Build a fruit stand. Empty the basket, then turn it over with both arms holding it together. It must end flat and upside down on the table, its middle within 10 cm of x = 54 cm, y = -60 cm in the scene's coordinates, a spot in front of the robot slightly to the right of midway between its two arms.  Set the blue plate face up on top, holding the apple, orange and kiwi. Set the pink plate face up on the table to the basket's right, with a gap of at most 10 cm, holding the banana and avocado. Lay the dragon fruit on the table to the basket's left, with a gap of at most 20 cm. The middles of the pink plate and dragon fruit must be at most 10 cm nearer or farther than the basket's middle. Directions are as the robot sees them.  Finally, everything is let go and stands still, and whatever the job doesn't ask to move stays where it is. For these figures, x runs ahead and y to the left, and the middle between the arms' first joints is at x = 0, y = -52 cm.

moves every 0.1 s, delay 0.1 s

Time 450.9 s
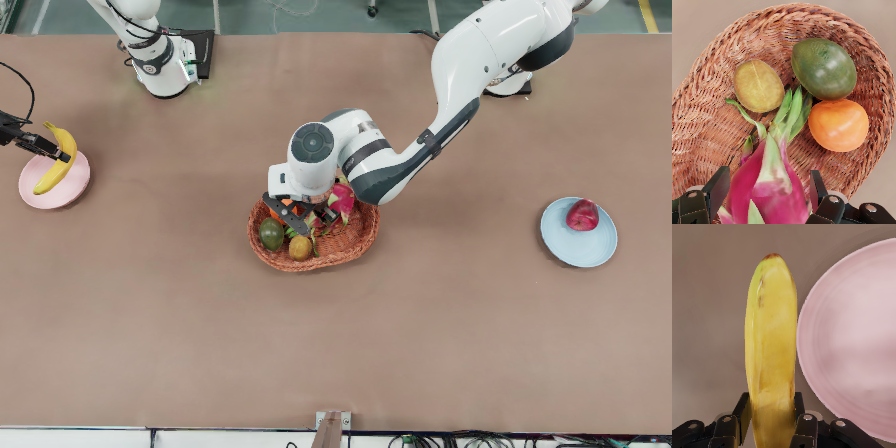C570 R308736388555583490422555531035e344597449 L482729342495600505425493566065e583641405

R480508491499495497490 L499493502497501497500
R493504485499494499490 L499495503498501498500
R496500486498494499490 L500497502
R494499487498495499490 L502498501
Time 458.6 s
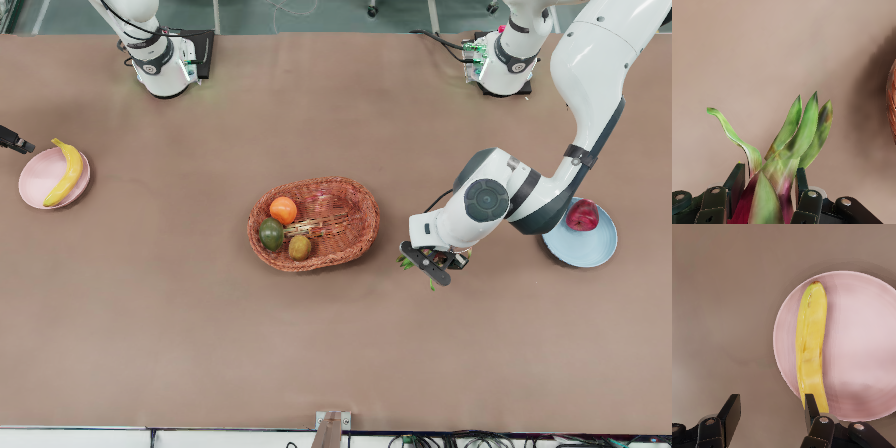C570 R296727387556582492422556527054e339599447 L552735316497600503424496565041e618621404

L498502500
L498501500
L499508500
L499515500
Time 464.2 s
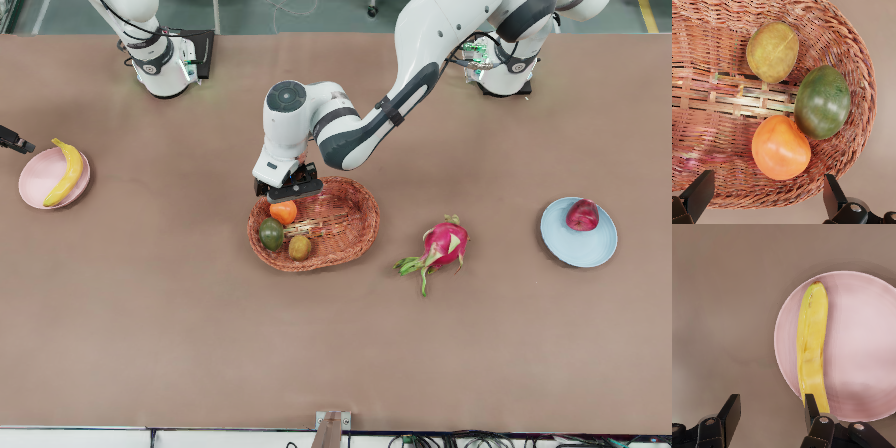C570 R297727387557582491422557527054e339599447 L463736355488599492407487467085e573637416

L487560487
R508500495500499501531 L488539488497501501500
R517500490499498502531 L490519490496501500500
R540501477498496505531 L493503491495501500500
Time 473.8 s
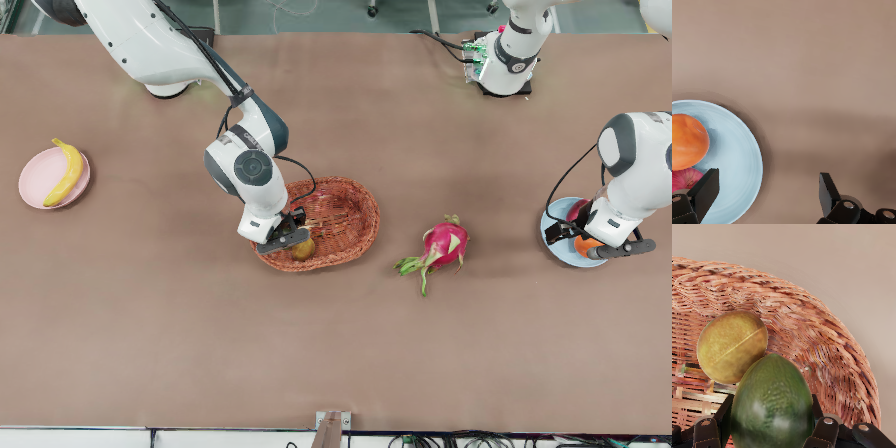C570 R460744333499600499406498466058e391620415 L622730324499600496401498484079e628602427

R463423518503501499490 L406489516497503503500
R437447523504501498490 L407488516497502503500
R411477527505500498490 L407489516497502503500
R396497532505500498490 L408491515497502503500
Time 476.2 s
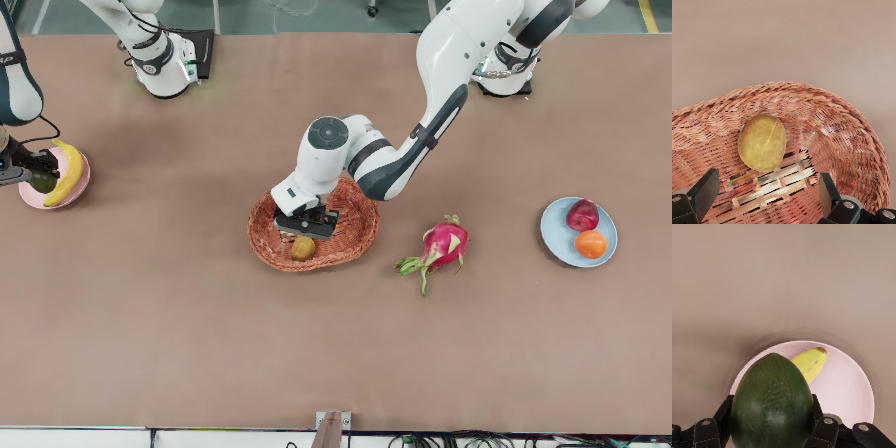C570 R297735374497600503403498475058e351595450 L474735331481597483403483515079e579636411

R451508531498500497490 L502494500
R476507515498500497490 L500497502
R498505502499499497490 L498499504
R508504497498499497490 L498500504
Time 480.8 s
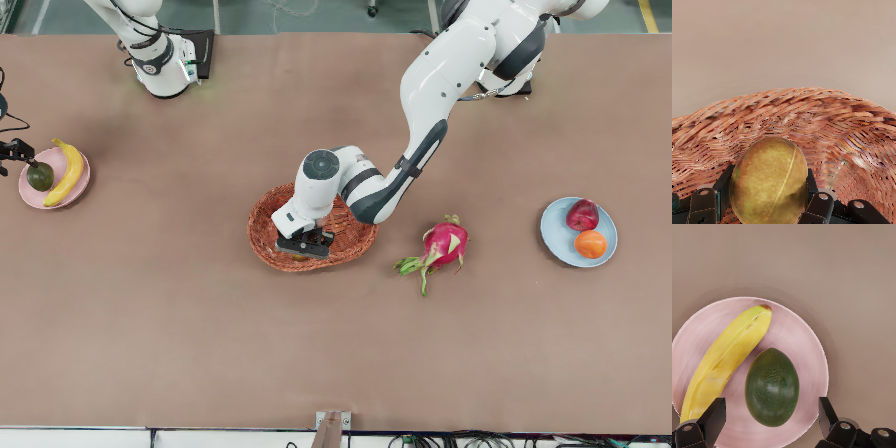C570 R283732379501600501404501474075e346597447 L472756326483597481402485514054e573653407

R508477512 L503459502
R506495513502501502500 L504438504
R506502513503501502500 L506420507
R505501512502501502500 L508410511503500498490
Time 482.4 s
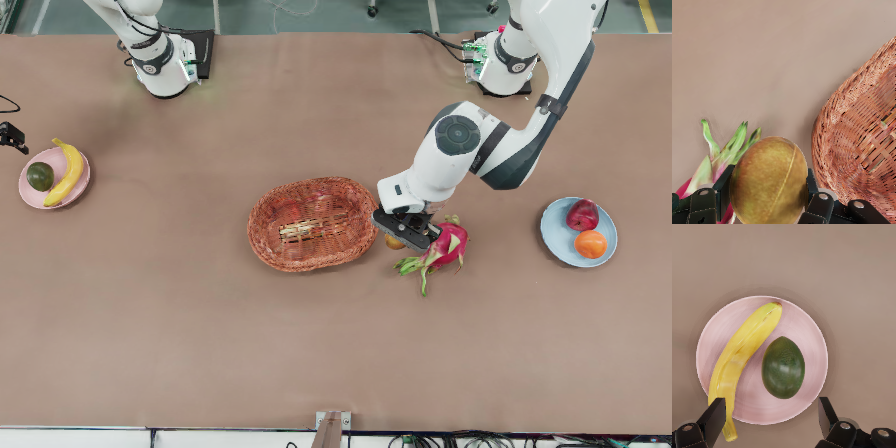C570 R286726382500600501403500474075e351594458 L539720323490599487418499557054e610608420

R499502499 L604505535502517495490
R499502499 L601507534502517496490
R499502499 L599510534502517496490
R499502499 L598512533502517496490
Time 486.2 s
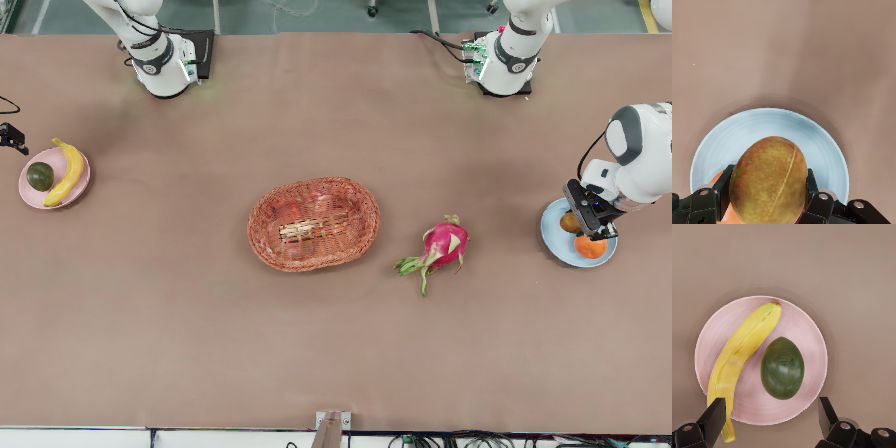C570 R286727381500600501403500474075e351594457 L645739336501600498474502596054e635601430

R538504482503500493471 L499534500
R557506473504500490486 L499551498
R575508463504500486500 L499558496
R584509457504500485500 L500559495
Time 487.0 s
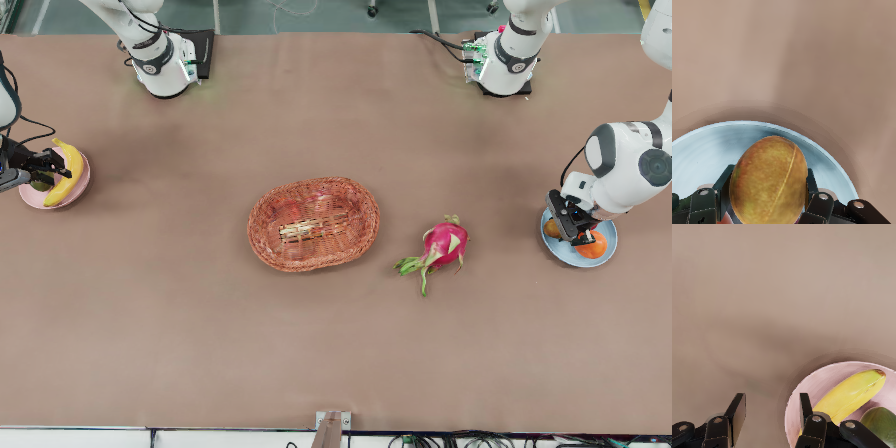C570 R325730364522597511407525473045e353596446 L644758339500600499474501596054e639608420

R585510461504500484500 L503503489
R586509461504500484500 L502504492
R587509462505500484500 L501506495500500500514
R587509463505501483500 L500507498501500500514
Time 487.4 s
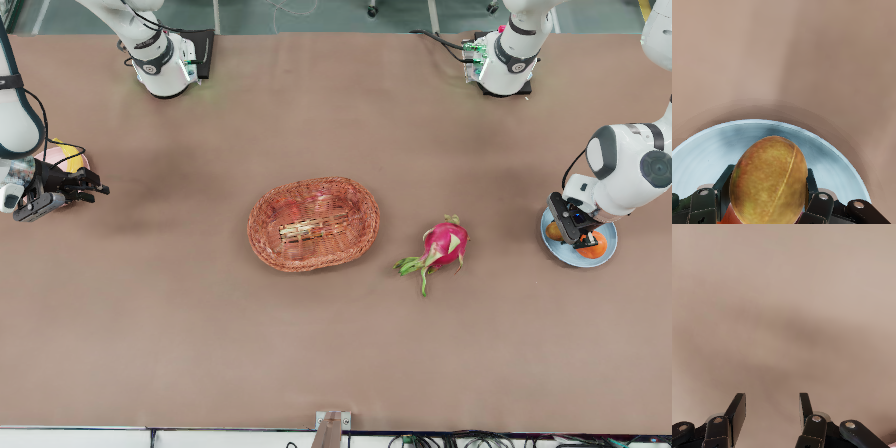C570 R348732355535592516412538473045e355599438 L645757337501600498474502596054e639608419

R588509463505501483500 L500506499501500501514
R588509463504501483500 L500503499500500501511
R588509464504501483500 L500491500
R588509465504501483500 L500480501
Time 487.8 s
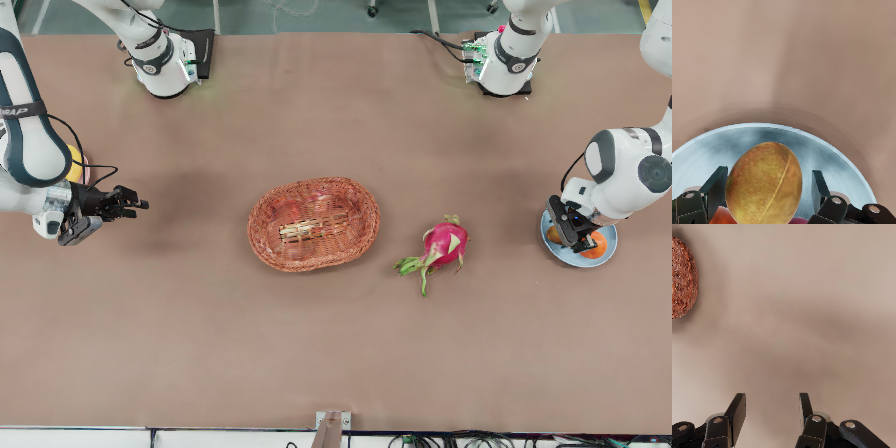C570 R378735345551583522421555474045e357605426 L645759336500600498474502596068e639609418

R589509465505501483500 L500454501
R589509465505501483500 L500429504
R590510465505501483500 L489409509500496503477
R590510465505501483500 L477397515499492506477
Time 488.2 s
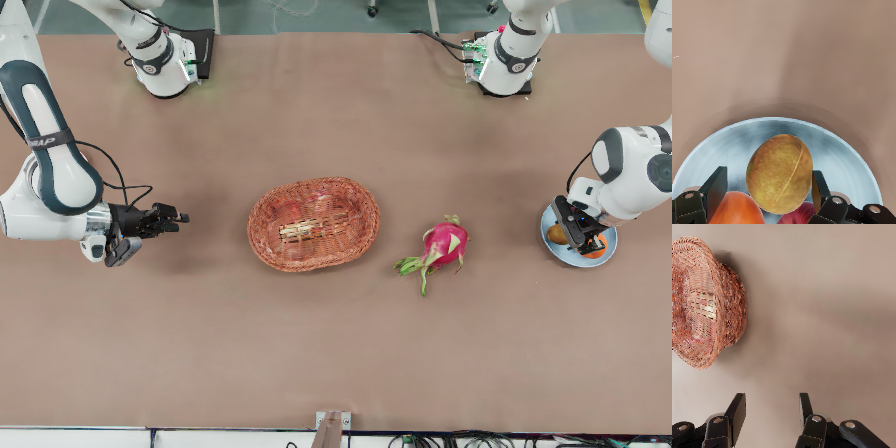C570 R405737337563573527431569477045e360614414 L646748333501600498472503596068e637605423

R590510465505501483500 L448419523498483512477
R590510464505501482500 L425445530497475517492
R564508471503502487500 L409475535498468521500
R537506479502502492500 L403493539499464523500
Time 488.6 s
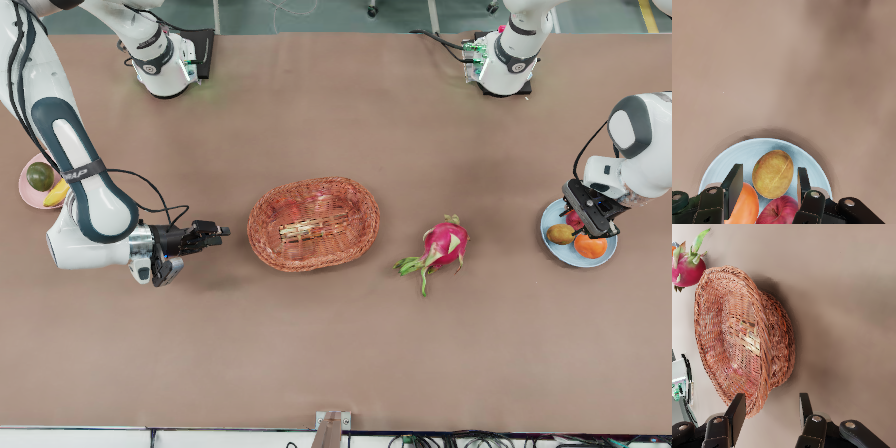C570 R428739330572562530442578479045e362623405 L632728334490599494455501589045e631598435

R515503486501503495500 L404501536501463523500
R505497491500503497500 L407501535502463523500
R503494493500503498500 L410501533504463523500
R503495495500503498500 L412500532505464524500
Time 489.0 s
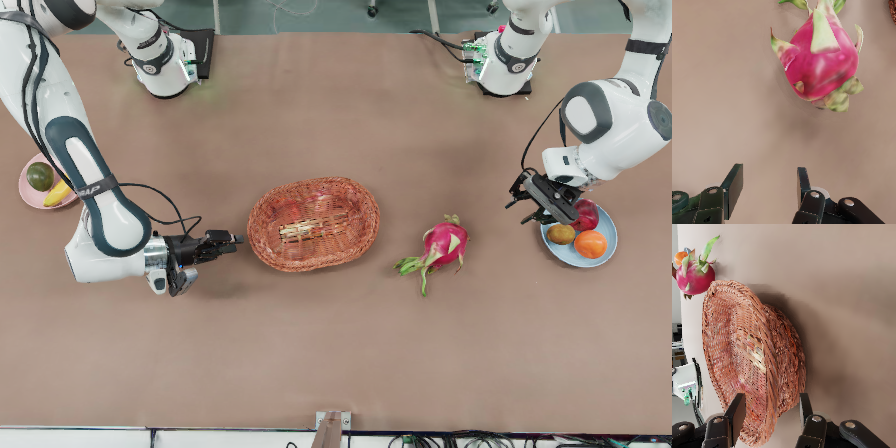C570 R434741326575558531445581480045e363629401 L597730342466593488425480563045e625596441

R502497497 L414502531508465524500
L415504530509466524500
L416508528512467525500
L416514525513468526500
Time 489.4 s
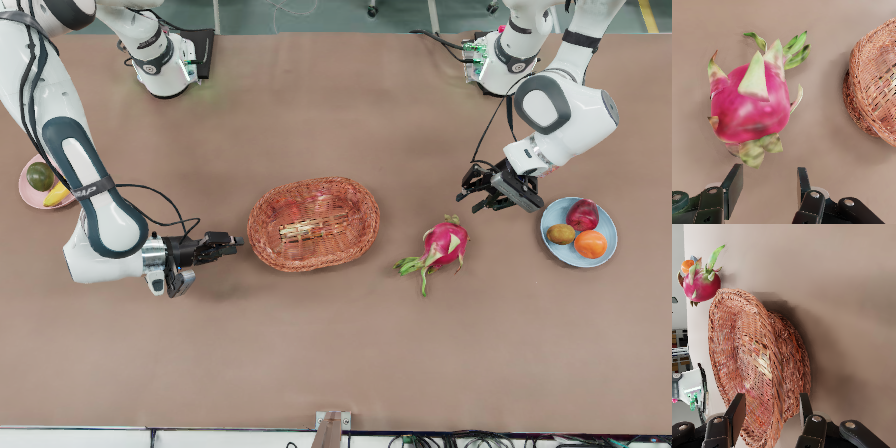C570 R434740325577557529446582482045e363629401 L568730349447582481417454531045e620596440

R500501502 L417520523515471526500
R501501502 L416524519516473527500
R500500502 L415526513517475527500
L413526510517476528500
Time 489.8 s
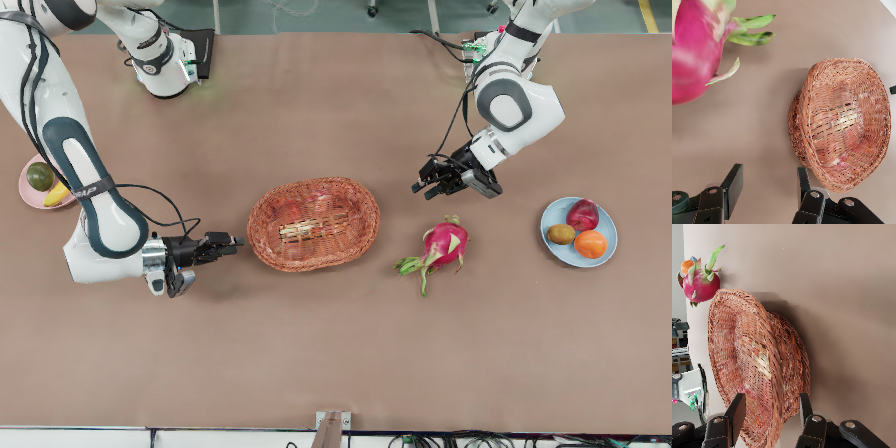C570 R435740325577557529446582482045e364629401 L545734357433571477427431500045e617599435

L438520504512483520500
L466513498506490512500
L488505494501495505500
L499497492498496503500
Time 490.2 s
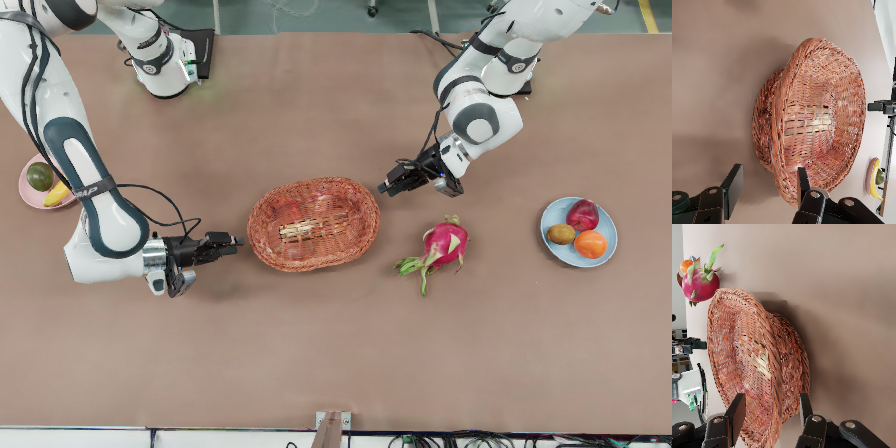C570 R435741325577557530446582482045e364629401 L525742361424561476443421478045e614606422

L502493494496497502500
L502493496496497501500
L502494498497498501500
L502495501
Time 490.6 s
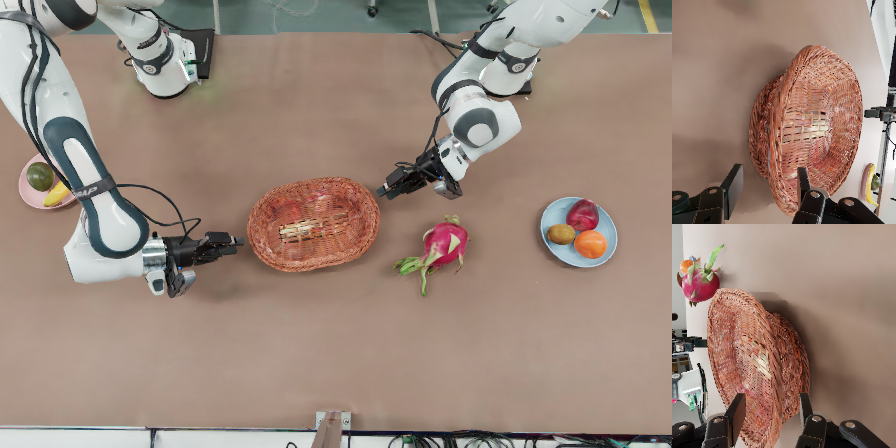C570 R435741325577557529446582482045e364629401 L525742359424560473445420478045e614607420

L502495502
R500501502 L502496503
R500501502 L502497504
L502497505
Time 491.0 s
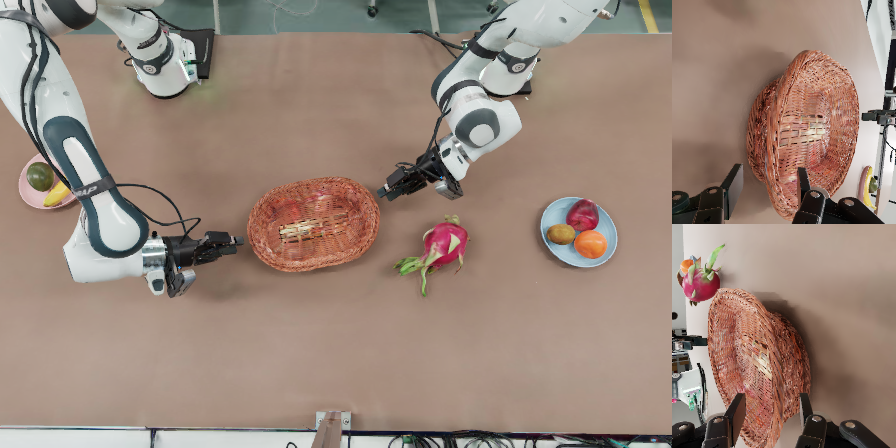C570 R435740325576557530446582482045e364629401 L525741358424559472445419479045e614607420

L502498505
L502498504
L501498502
hold
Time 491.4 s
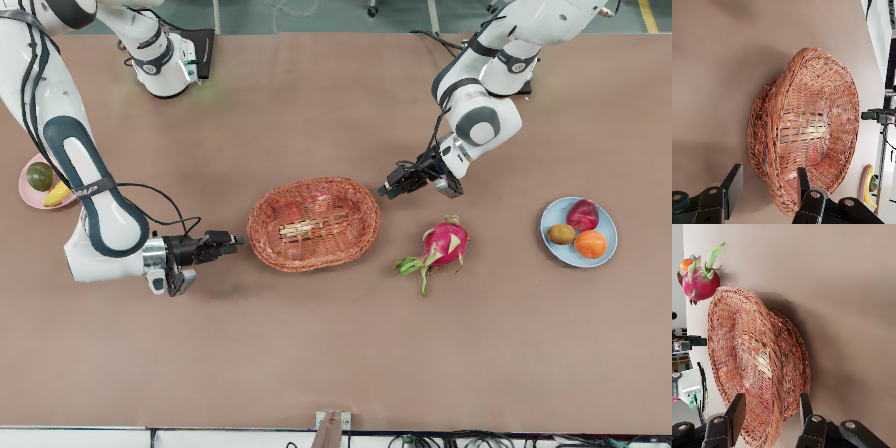C570 R435740326576557530446582482045e364629401 L526740359424559472445419479045e614606421

hold
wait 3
R502502500 L497503499
R505504501 L494505498
R512509504 L487510495
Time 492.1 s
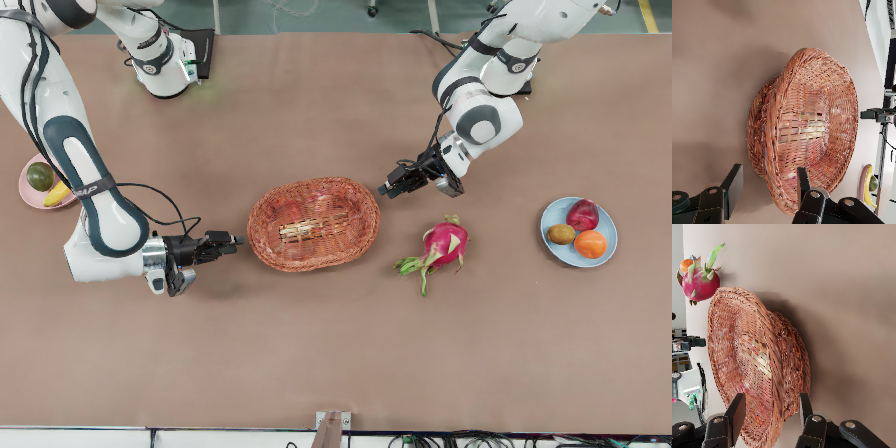C570 R435741326577557529446582482045e364629401 L526740359424559472445419479045e614606422

R520514506 L480516493
R526518508 L473521490
R529521509 L469528486
R523518506 L476529485
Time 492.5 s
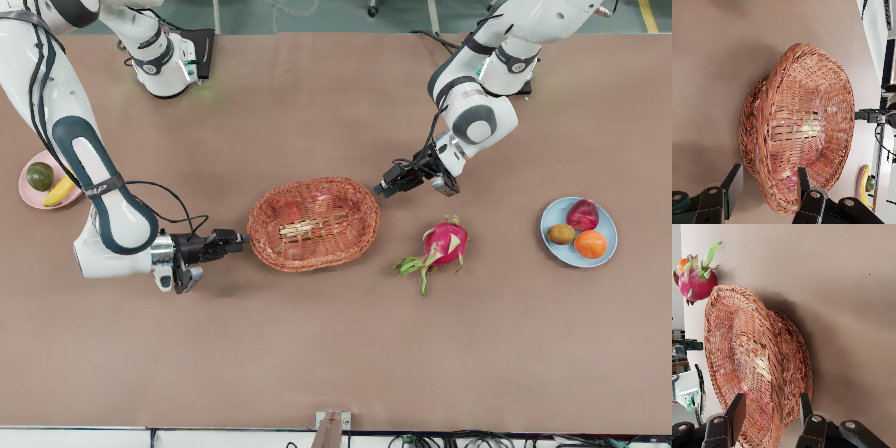C570 R439743328576558529445582482045e365629401 L522740359423558471446418479045e613607421

R515514501 L485528486
R508510497 L492525488
R505507495 L496521490501500497500
R504506495 L496518492500500497500
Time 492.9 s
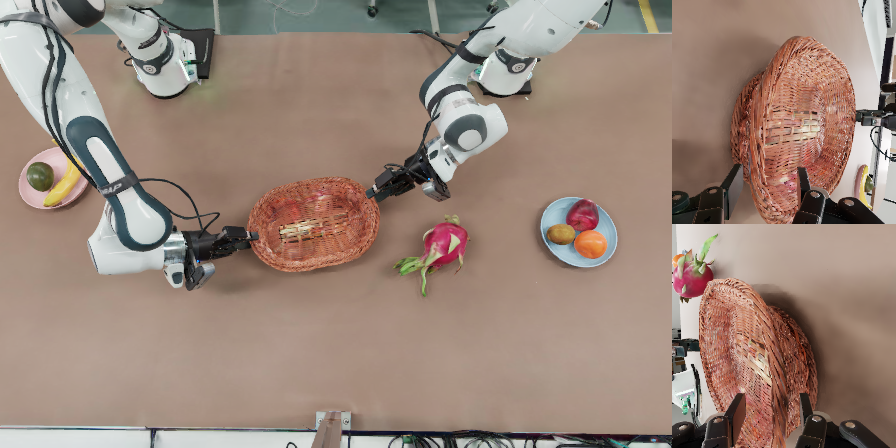C570 R442746330576559529444581481045e367630401 L518743358423557472447418479045e611611416

R505506495 L495515494
R505506495500500499460 L495512496501500499460
R505504495500500499460 L497508498501500499460
R504502494500500499460 L499503499500500500460
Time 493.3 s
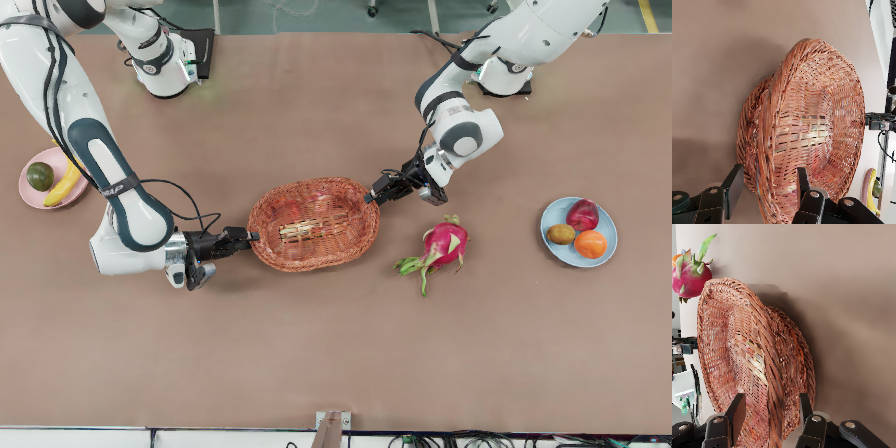C570 R443747330576558529445581481030e367630400 L517747356424559472445419479029e610613414

R502500495500500499470 L501499500500500500471
R500499497500500499486 L502496501500500500486
R499497498500500500486 L501495502500500500486
R499497499500500500487 L501496502500501500486
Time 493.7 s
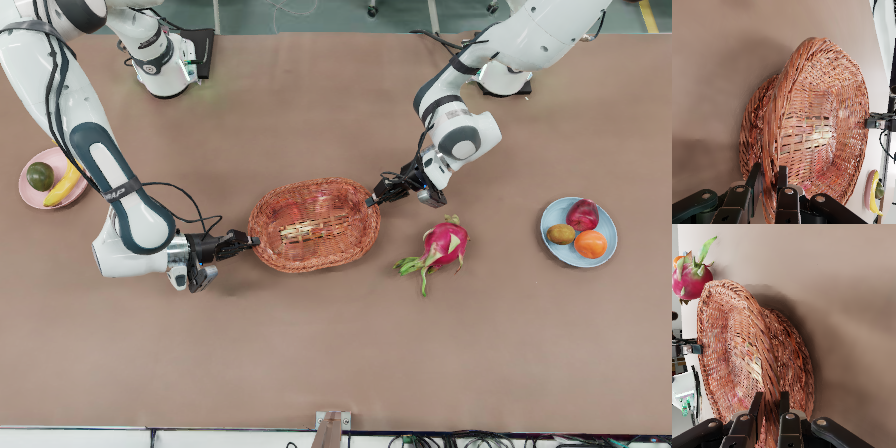C570 R444748329576558529446582481014e367632400 L517748355425559472445419479013e610614413

R499497499 L501496503
R499492499 L501491503
R499488499 L501486503
R499481500 L502479504
R498475501 L501472505
R498477503 L501475506
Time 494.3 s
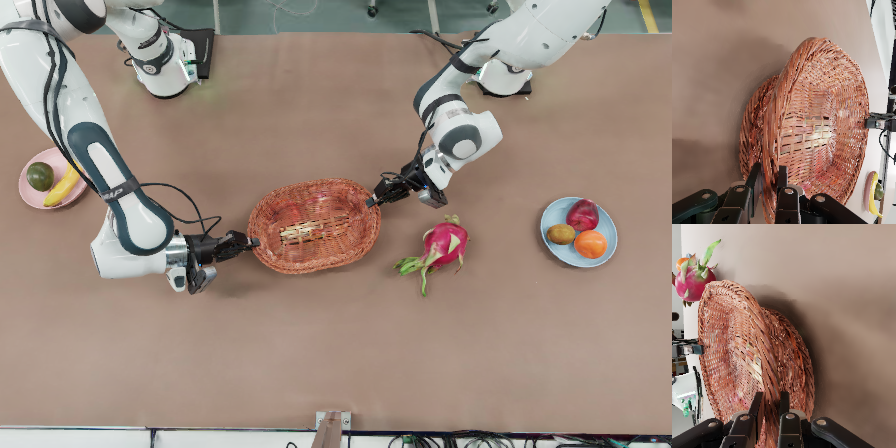C570 R444745327577557529447582480014e367631400 L517746354425559471444419479013e610613414

R498481506 L501480508
R498487507 L502487509
R499491509502500502490 L502491510
R499494509503500502490 L502493510
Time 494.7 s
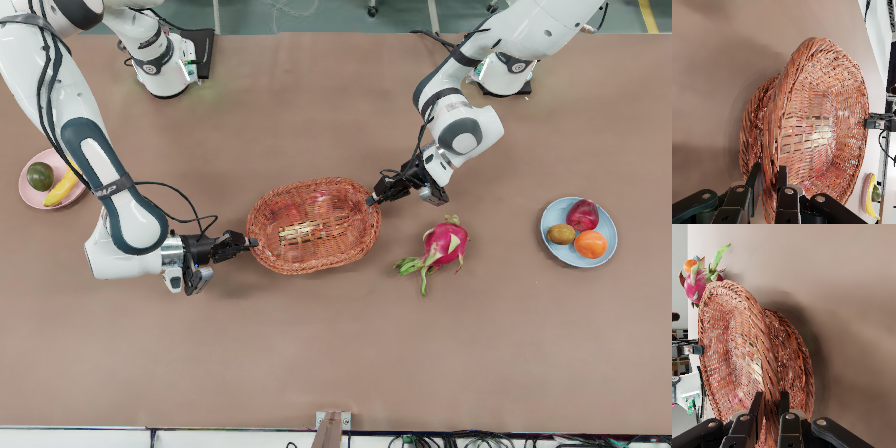C570 R444742326577557528447582479014e367630400 L517742353425559470444420480013e610611416

R498494509503500503490 L502494510
R498494509502500503490 L502494510
R498495508 L501495509
R497497506 L500497507
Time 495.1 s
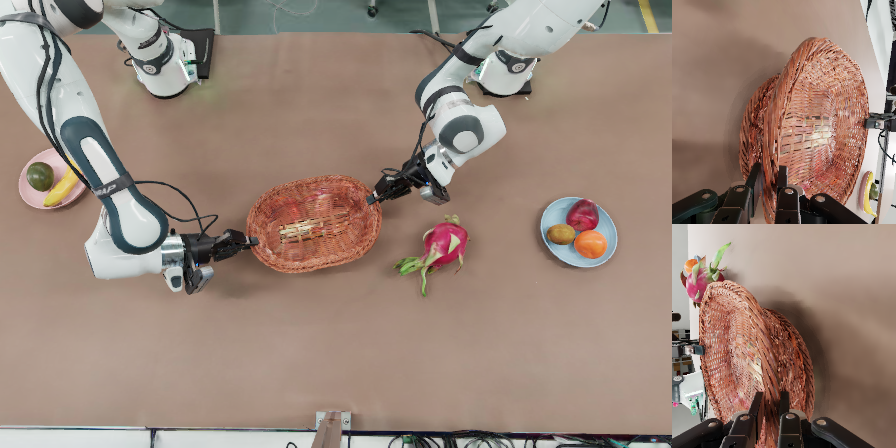C570 R444741328577556529447583481014e367629401 L517741355425559472445420478013e611610417

R496499504 L500499505
R496502501 L500501502
R497504499 L501502500
R497505498 L501502499
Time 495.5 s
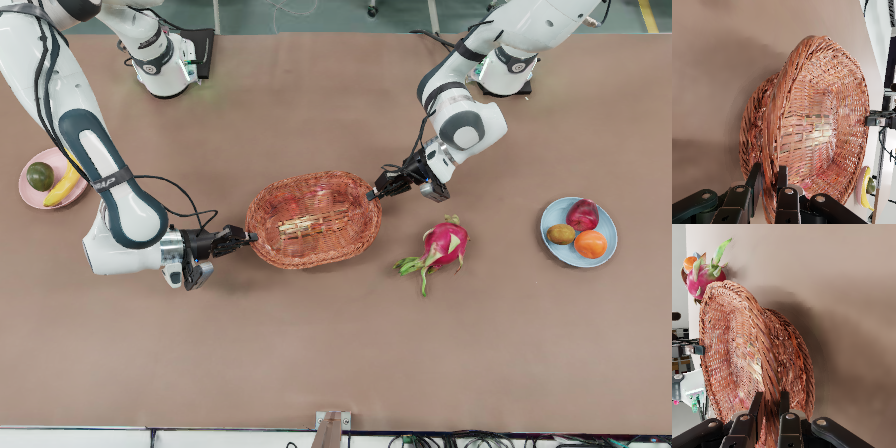C570 R444739329577557530446582481014e367628402 L517740356424559473445419479013e611609418

R498506498 L502502498
R498505498 L502502498
R498505497 L501502498
R497505497 L501502498
R497505497 L501502498
R497505497 L501502498
R497504497 L501502498
R497504497 L501502498
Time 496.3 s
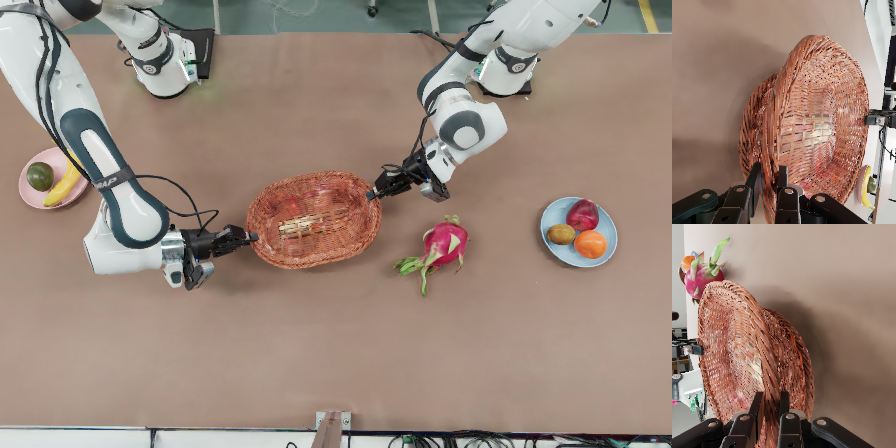C570 R444740329576557530446582481014e367627402 L517740357424559473445419479013e611609418

R497501497 L501500498
R497499497 L501498498
R497493497500500499490 L501492498499499500490
R497488497 L501487497499499501490
R497480497501500497490 L501479497499499503490
R497472497502500495490 L501471497498499505490
R497464498506500493490 L500463498500499508490
R498459500509500492490 L501459500502499511490
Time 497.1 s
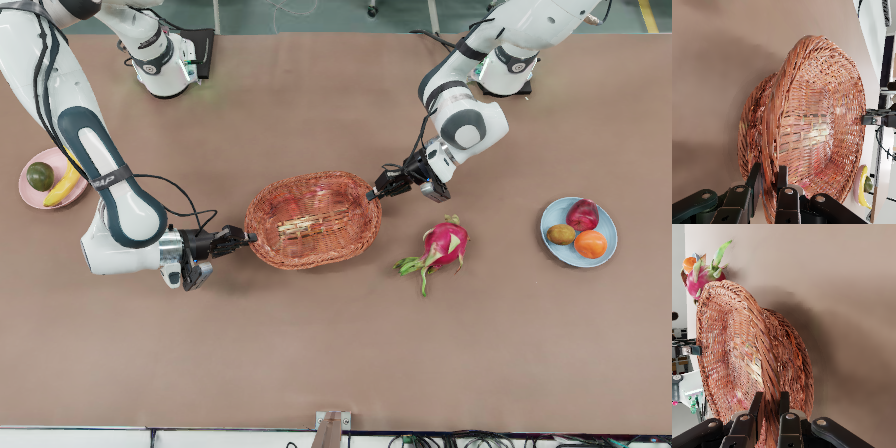C570 R444738328576557529446582481014e367627403 L516737355423557472446418481013e611608420

R500454501514500491490 L502457502506498513490
R502452500517501490490 L503457503509498515490
R502451498521502490490 L503458503513497518490
R502452496524502490490 L502458503516497520490
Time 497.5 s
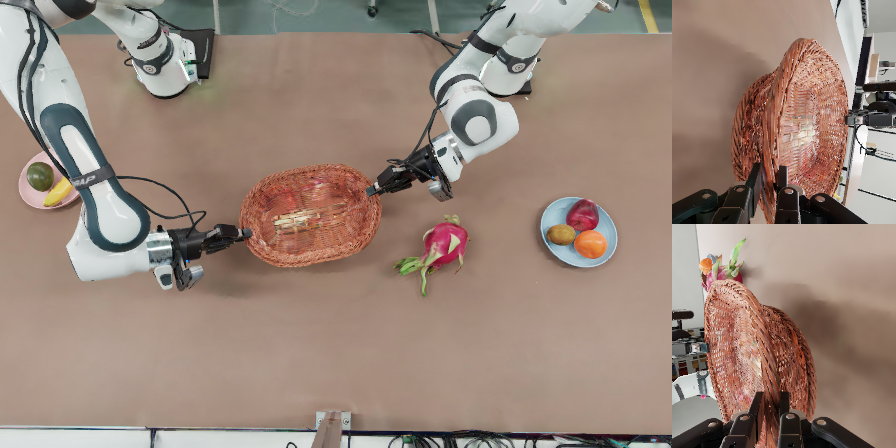C570 R442727329579549536449586495014e364627403 L516725354415547475459412476013e614604424

R502455493527504490490 L501460502520495522490
R502459490530505490490 L501459499522494524490
R502464488533507490490 L501460497525493525490
R503466486536509490490 L502462495527492526490
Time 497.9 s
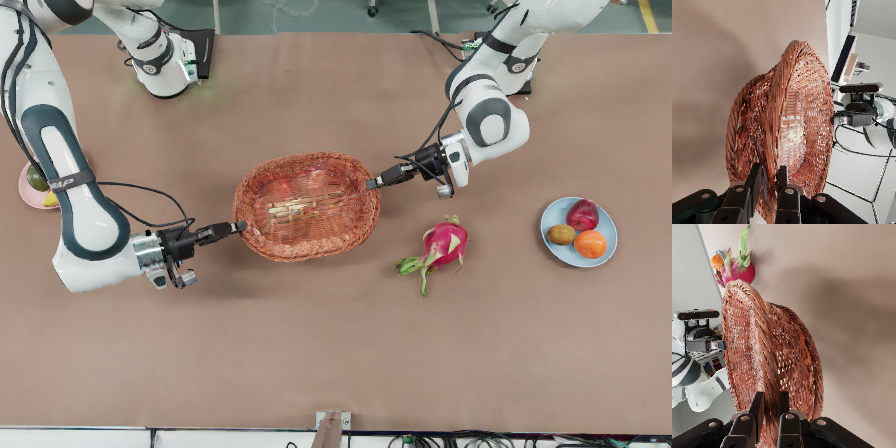C570 R441717331581537546450584520013e362629401 L515717355408533480478412457015e618603426

R504468483538511490490 L501467494530491526490
R505469481540513491490 L500472494532490526490
R504472479541514494490 L499479493534490526490
R502475478542515496490 L497484491535488526490
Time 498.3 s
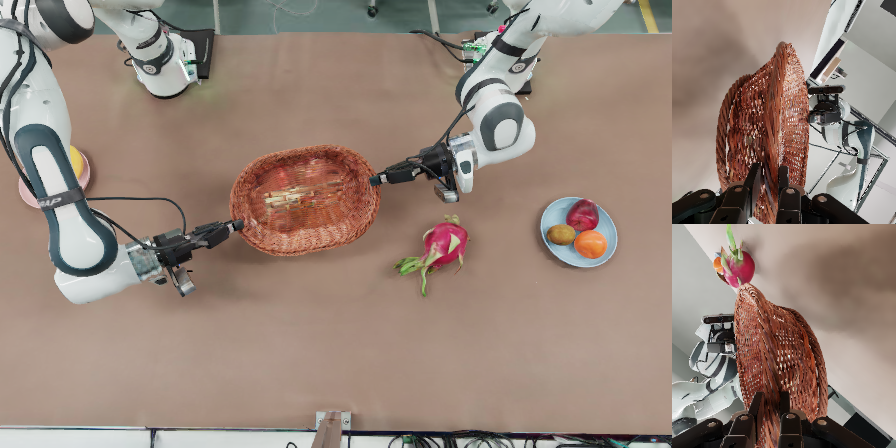C570 R442713331585520549452569555015e360635397 L516710355404519481500427431015e620603425

R500478477542515499490 L496488488538487526490
R499479477543516501490 L495490486539486526490
R499481478543515503490 L495490483541486525490
R499482480543514504490 L496489480542486524490
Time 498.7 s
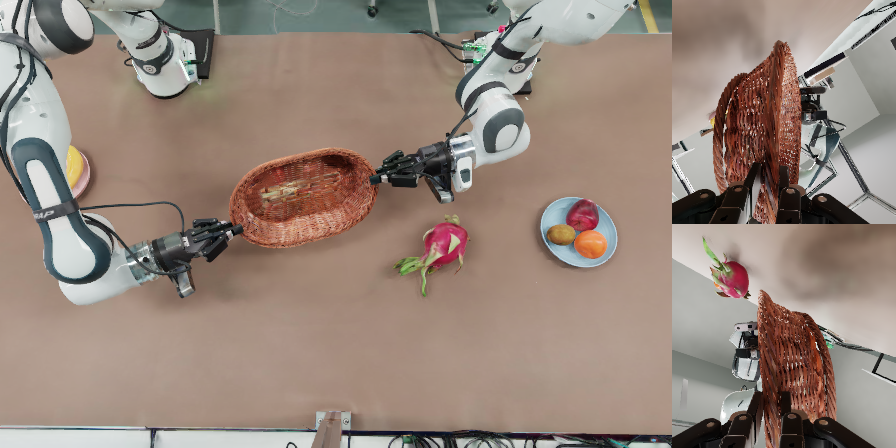C570 R441712328590509543457535583016e359638396 L514710356403509477518461410016e622605422

R499483483544512506490 L498489478543488523490
R499483485544511507490 L499489477544489522490
R499483486544509508490 L500489477545490521490
R499483486543508509490 L499491477545491520490
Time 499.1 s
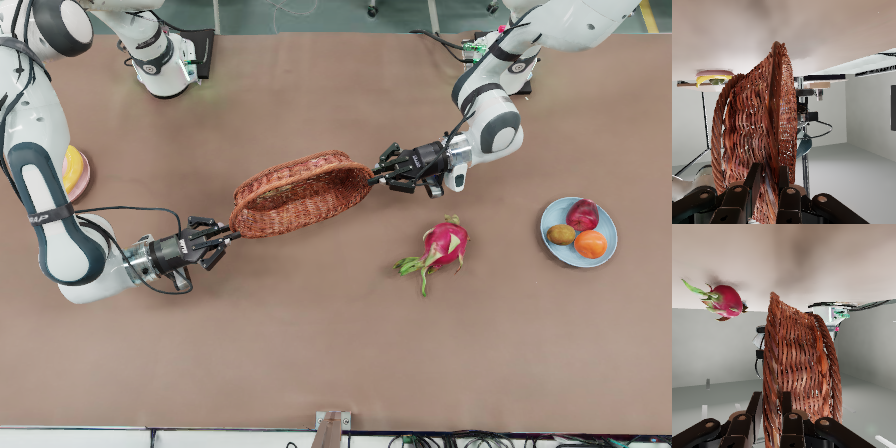C570 R441711326592505538462489592017e358639396 L513709355404504474526506404016e623607419

R499484486543507509490 L500493476544491520490
R499484485542507509490 L500495474544491519490
R499487485541507509490 L501500474543491517490
R498490484540507510490 L501504473543491516490
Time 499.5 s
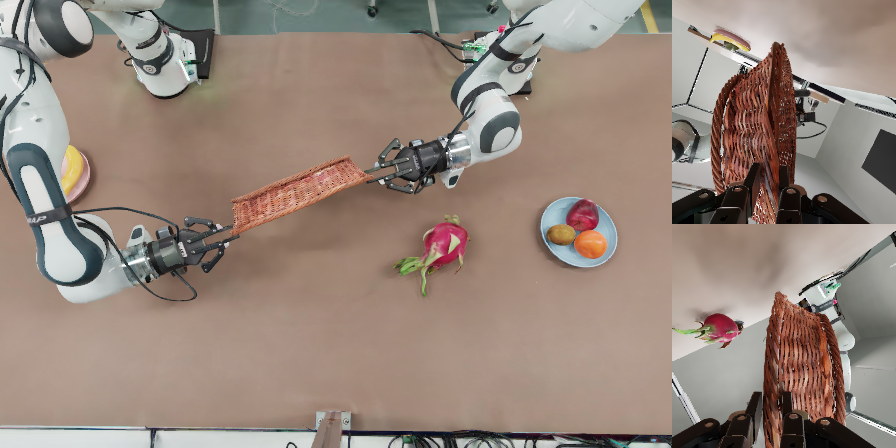C570 R440711325593505536472446579018e358639396 L513707354404501473524550417016e625607418

R498494484538507510490 L501510473542490514490
R498498484536508511490 L501515473541490512490
R499503483534508511490 L501520474540489510490
R499507483532509511490 L502524474539489509490
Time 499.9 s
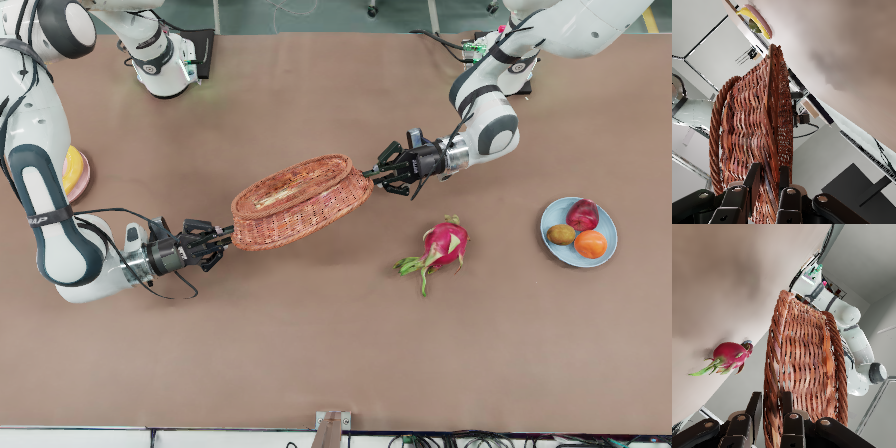C570 R439714324593509534488417554018e359639395 L512710353404503471519580444017e626609416

R500511483529508511490 L503528474537489507490
R500514484527508511490 L503531475536490505490
R500517485523507511490 L504533475533490503490
R500519485521506511490 L504534476531491502490
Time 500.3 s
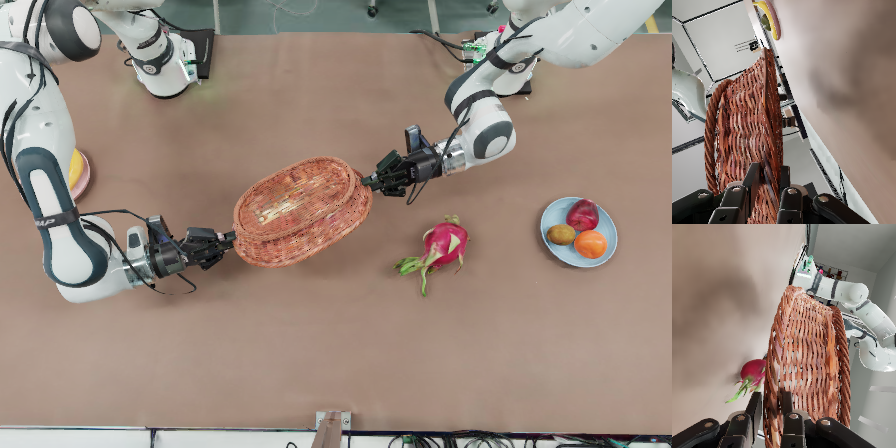C570 R438721323594515532506404528018e361640395 L512718351405510469518595474018e627612412

R500520486517504510490 L503535477527492501490
R500522487515503510490 L503537479525492500490
R499523489511502509490 L502538481521494498490
R499525491508501508490 L502539482518495497490
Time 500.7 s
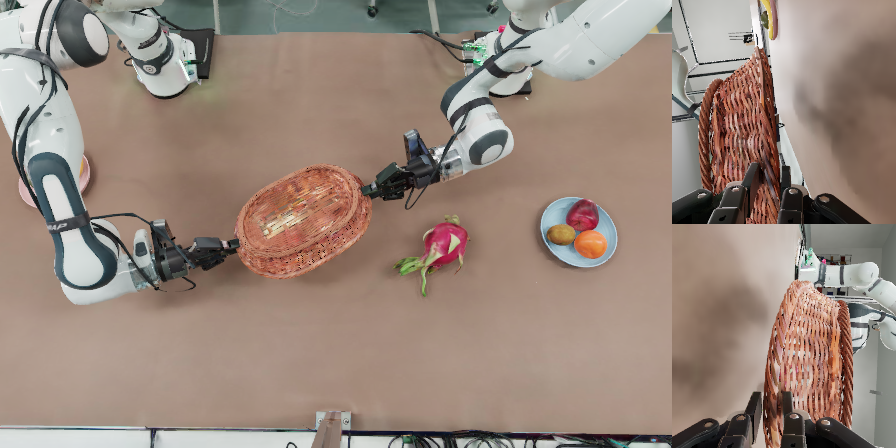C570 R438729321592522531519403511019e363643394 L512726350407517468519598497019e628617408

R499524492504500506490 L502538483514495496490
R499523493501500505490 L503538483511496495490
R500521494499499504490 L503536484509496495490
R500519495498499503490 L503534485507496495490
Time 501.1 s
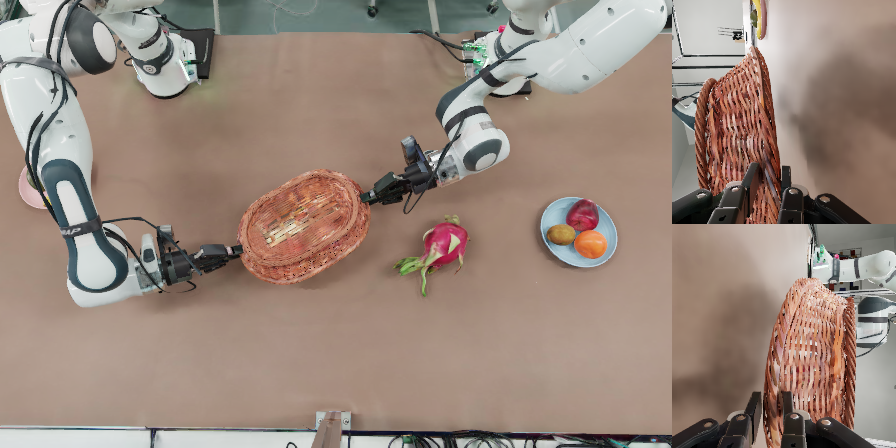C570 R438738320591529531528404508019e365646393 L512734349408524469523597504019e628621404

R500515495 L503531485506496496490
R501512496 L503528485506496497490
R501507496 L503524486505496497490
R501504496 L504521486504496498490
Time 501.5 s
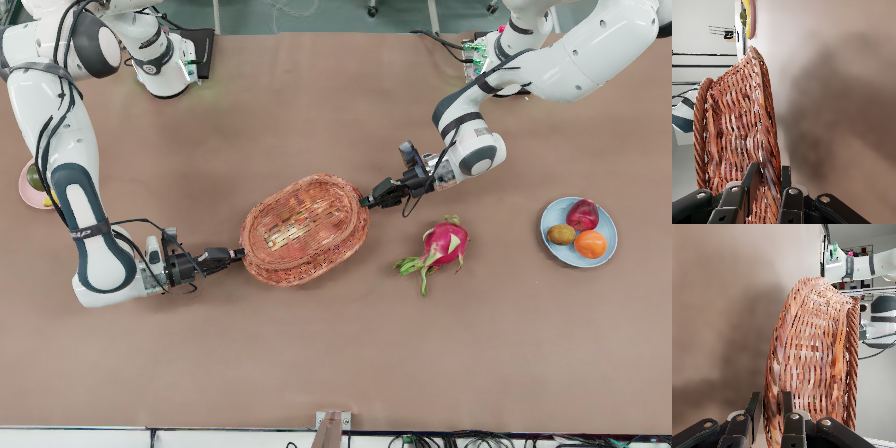C570 R438743320590532530531405508019e366647392 L512739349409526469526596506019e626623402

R502500496499498498490 L504518486504496498490
R502497496499498498490 L504516486504496498490
R502496496499498497490 L504514486503496498490
R502495497499498497490 L504513486503496498490
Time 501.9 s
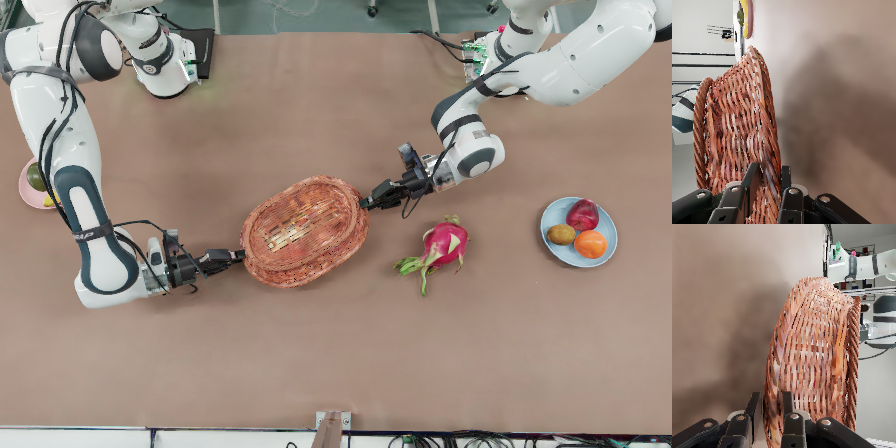C570 R437745320589533530532406508019e366649392 L512741349409527469526596507019e626624401

R502495497499499497490 L504513486503496499490
R502495498499499497490 L504513487503496499490
R501495500500499497490 L504512488503497499490
R501495501500499497490 L503510491503497499490
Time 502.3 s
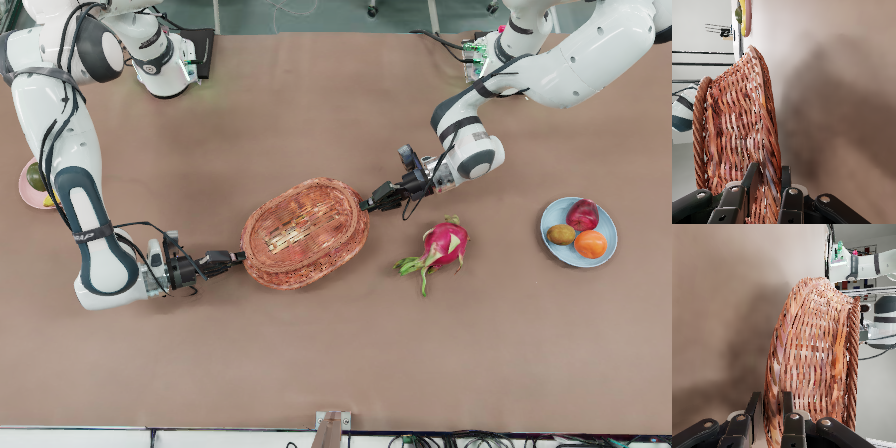C570 R438745318589533530532406509019e366650391 L512742347409528469527596508019e626626400

R501495502500499497490 L502506493502498500490
R501495503 L500501496
R501496502 L499497498
R501497502 L498495500
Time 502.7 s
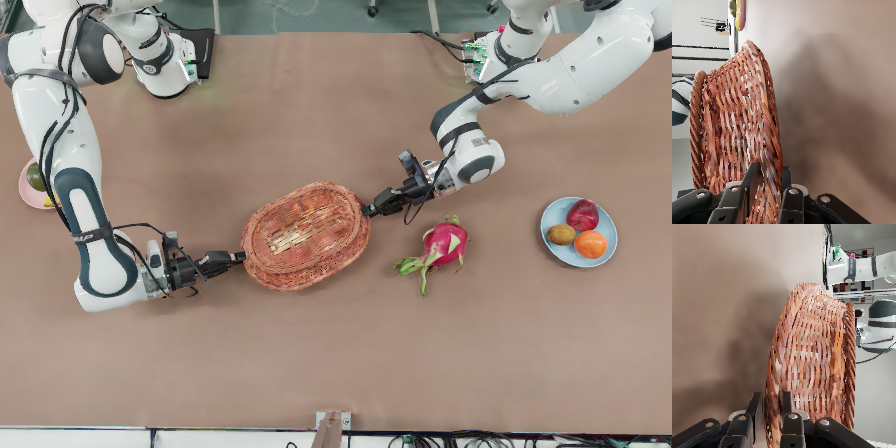C570 R437744319589532531530405509017e366650391 L514745346410530468528596510019e626628398

R502498501 L497495500
R502498501 L497495501
R503498501 L498495501
R503498501 L498495501
R503499501 L498495501
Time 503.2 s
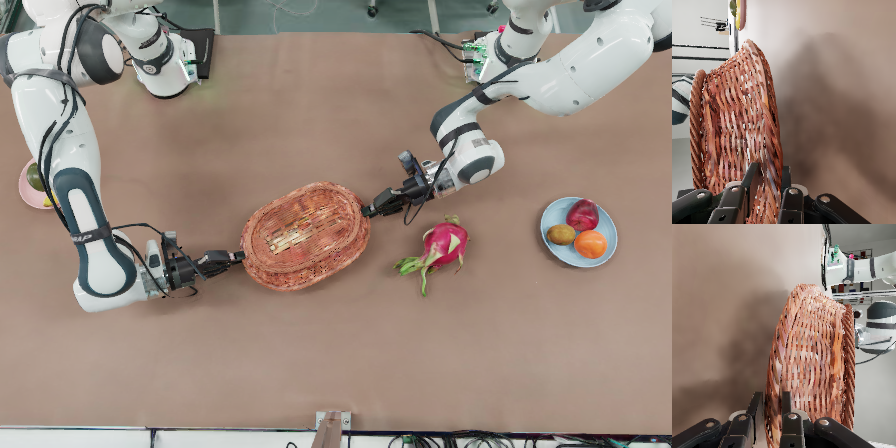C570 R437744319590531531530405510017e366650391 L513745346410530468528596510019e626628398

R503499501 L498495501
R503499501 L498495501
R503499501 L498495501
R503499501 L498495501
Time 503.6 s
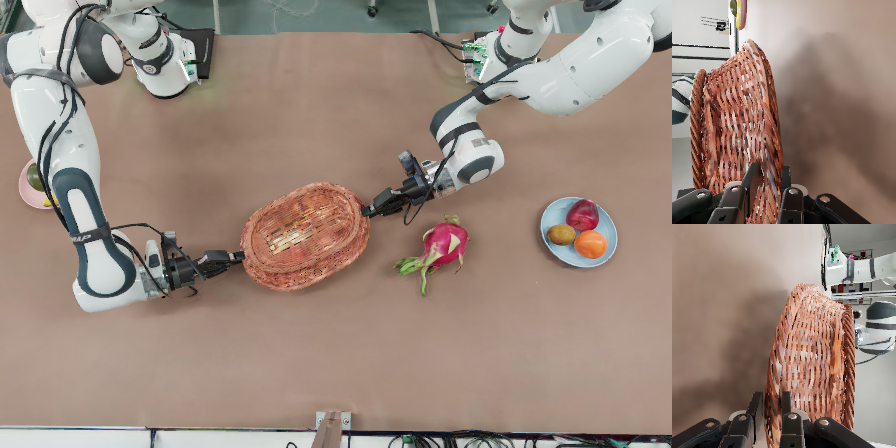C570 R437744319590531531529405510017e366650391 L513745346410529468528596511019e626628398

R503500501 L499495501
R503500501 L499496501
R503506501499500503490 L499501501501500498490
R503513501498500506490 L500507501502500495490
R502521501497500509490 L500515501504500491490
R501528501496500513490 L500523501505500488490
R499531501495500515490 L499526501504501487490
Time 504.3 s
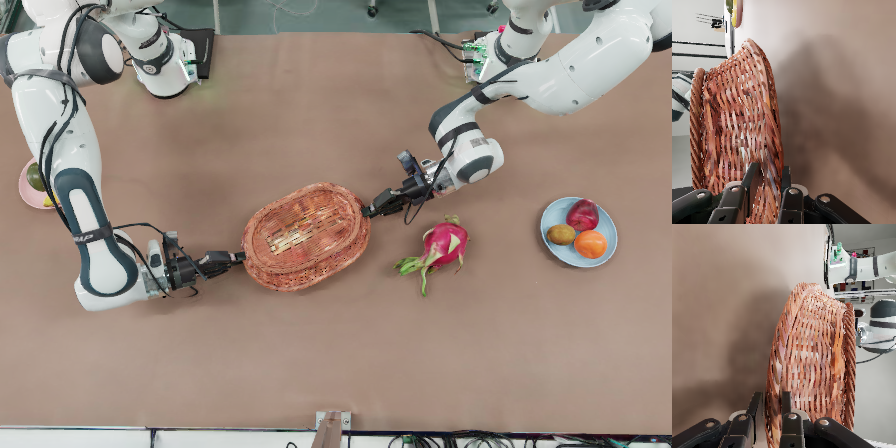C570 R438747319589534530532406511017e367650391 L514748346412535467532594514019e625628398

R498530501495499516490 L498526500504501487490
R497522502496498513490 L497520500502502490490
R496514503497498510490 L497514499501502494490
R496508503498498508490 L497509498500501497490
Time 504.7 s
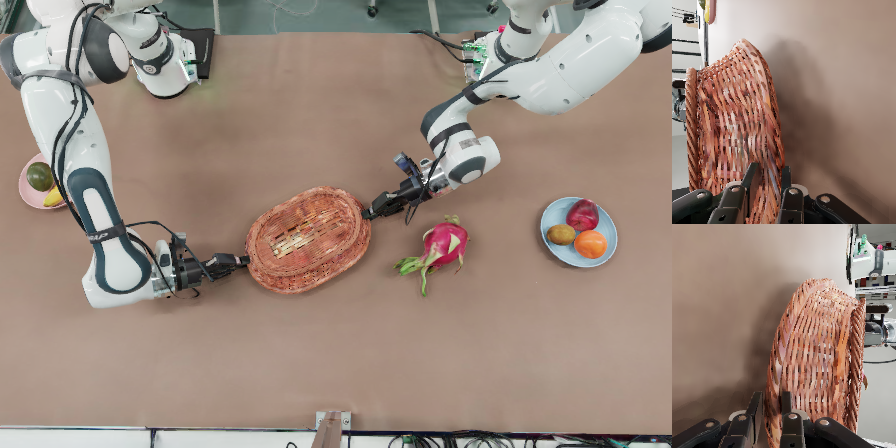C570 R438753318587542528539409514017e369650391 L514753347416544469540590517019e622628398

R496505504499498507490 L497507498
R496505504499498507490 L497507498
R496504504499498507490 L497507498
R497504504500498506514 L497506498499501498514
